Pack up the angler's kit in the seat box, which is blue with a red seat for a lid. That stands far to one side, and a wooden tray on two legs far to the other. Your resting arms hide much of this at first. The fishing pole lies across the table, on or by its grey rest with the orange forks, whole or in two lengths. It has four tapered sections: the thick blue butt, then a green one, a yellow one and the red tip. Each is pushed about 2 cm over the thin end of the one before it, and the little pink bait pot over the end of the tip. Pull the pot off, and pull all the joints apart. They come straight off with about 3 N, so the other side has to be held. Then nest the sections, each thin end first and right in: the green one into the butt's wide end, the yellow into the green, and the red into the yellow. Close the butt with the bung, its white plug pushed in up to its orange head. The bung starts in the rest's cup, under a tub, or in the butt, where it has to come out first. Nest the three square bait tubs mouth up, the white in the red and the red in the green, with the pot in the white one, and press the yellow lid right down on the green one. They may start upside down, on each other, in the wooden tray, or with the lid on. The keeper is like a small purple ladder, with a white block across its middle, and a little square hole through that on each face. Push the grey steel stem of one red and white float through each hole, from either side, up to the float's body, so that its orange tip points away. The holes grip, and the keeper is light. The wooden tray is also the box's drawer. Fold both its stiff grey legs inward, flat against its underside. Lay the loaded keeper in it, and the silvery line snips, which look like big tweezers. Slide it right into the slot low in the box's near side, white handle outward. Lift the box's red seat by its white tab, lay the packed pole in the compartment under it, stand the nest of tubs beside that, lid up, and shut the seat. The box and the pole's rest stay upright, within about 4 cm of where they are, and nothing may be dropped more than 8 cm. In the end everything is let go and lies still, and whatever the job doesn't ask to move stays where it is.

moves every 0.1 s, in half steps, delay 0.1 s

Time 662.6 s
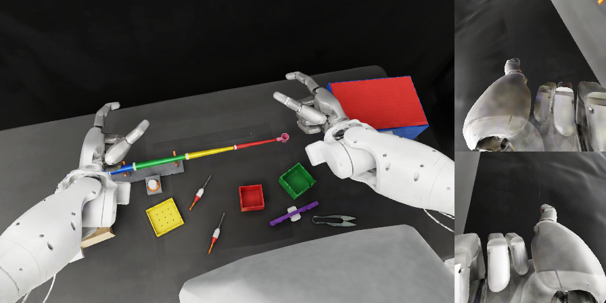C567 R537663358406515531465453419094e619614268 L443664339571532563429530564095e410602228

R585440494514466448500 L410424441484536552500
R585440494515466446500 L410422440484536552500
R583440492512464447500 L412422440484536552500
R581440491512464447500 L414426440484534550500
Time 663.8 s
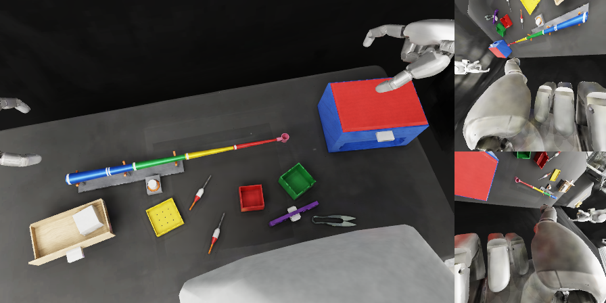C567 R577636354449586493501493400094e635590258 L410636315548586516457507590095e399579205

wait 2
R484518489 L495520505506506511490
R468534475502498498500 L488538510510512520490
R456554465503498496500 L485564513514522533484
R447566459501498494500 L482584517517530546489
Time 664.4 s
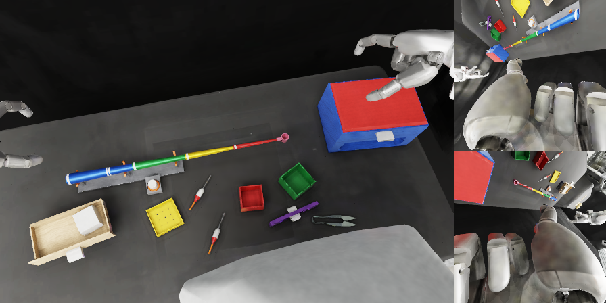C567 R570642349450587494502494400094e635591258 L407643318535592519466494594078e400580208

R440574452501496494500 L495588507518540544490
R435578446503496494500 L506582499516546542494
R433582446503496494494 L514580489511552537500
R431582446503496494494 L520578480510556534500
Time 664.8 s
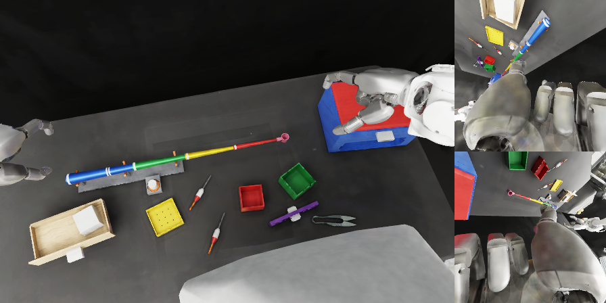C567 R558657340454589495504496400093e634594258 L407659318514596523498477597067e401582214

R431582446501496494500 L525574466506558530500
R431580446501496494500 L527570458503560527500
R431580446504496493500 L524568450499560524500
R431580446504496493500 L524566441498562520500
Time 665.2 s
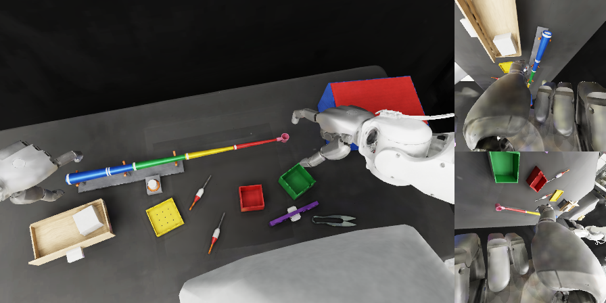C567 R542676327459591496506498400088e628600265 L413677309501597523550479584067e403585221

R428582443501496494495 L518562438497562518500
R430580443501496496495 L515558436493558517500
R435574448503496496500 L512542451493542513500
R440568452503496494500 L507528467496530507500e511496525
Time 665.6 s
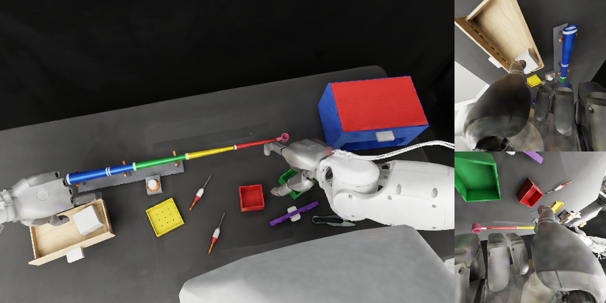C567 R527693316463593497508500400083e618607272 L416688296499598520581490557067e405588225

R451554460 L503514482499516504500e510492522
R461542470500498498500
R481524484
R493506495
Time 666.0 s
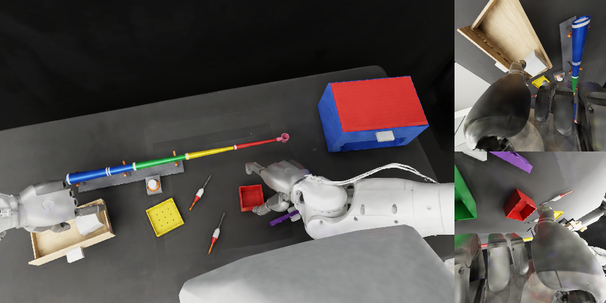C567 R520701310465594497510500400083e610613276 L417690294498598520585491552067e406587228

hold
hold
R500516500 L500516500
R498530498 L502530498
R497534495 L504534499498502500500
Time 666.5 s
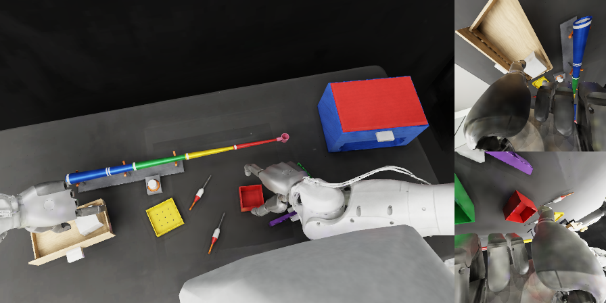C567 R520704310465594497509501400083e609614276 L417692294498598520585491551067e407588229

R496534497 L504532499
R496526497 L504526499
R498518498 L500518500
R498510498500500498460 L500508500500500498460
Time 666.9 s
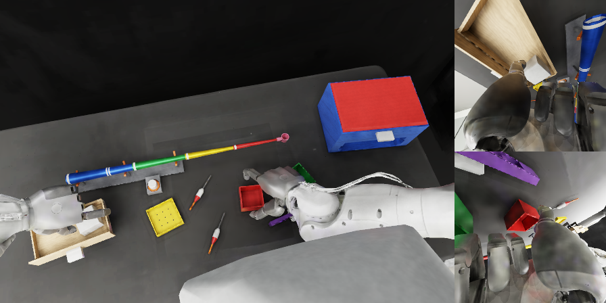C567 R519710310465594497509500400083e606618276 L417698294499598519586491551067e408592231

R498504498500500498460 L500504498500500500460
R500500500500500500460 L497504495498500502460
R500500500500500500460 L497504495498500502460
R500500500500500500460 L497504495498500502460
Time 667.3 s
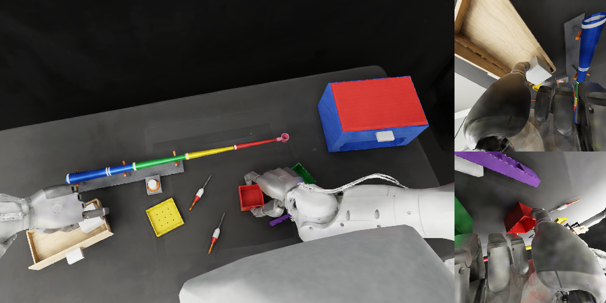C567 R519711309466594497509501400056e606618276 L418698295500598520586490550047e409593232

R500500500500500500460 L497504495
L497504495
L497504495
L499504496
L499504496
L497504495
L497504495
L497504495
L497504495
L497504495
L497504495
L497504495
L497504495
L497504495
L497504495
L497504495
R502478500 L497488495
R502456500 L497472495
R531442516500484500490 L498464500
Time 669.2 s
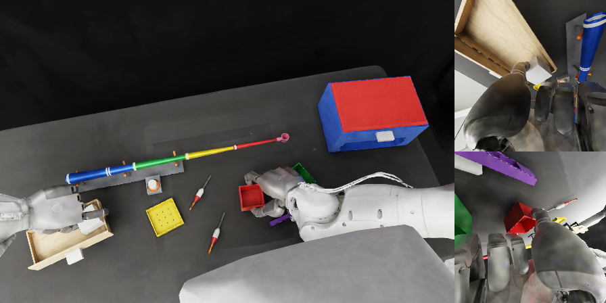C567 R519708309466594497510500400056e608616276 L417697294499598519586491550047e408592231

R560436526500468500490 L498466502
R588442540502460500490 L498482502
R599452546502454500490 L498496500
R603472547502454498490
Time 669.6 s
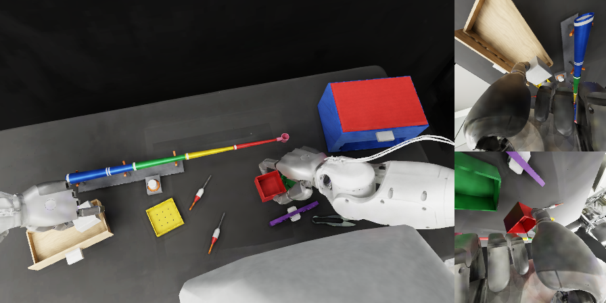C567 R533696315467594488536500407056e619606273 L417691294499598519586491550047e407588229

R599488544502454498490 Le506490511
R562510526500470500490 Le506490511
R528526514500486500490 L501496504
R508520502500494500490
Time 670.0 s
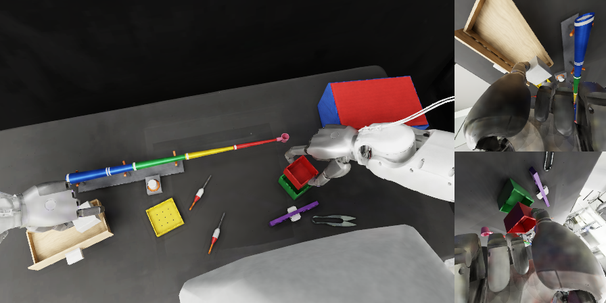C567 R549695322472594481559501419056e622602271 L417691294499598519586491550047e407587230

R500506500
hold
hold
hold
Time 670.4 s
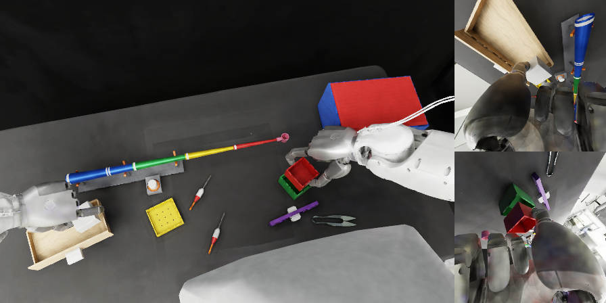C567 R550697322472594480560501420056e621603272 L417691294499598519586492551047e407587230

hold
R498510498498502498490
R497520495497502495490
R497522495
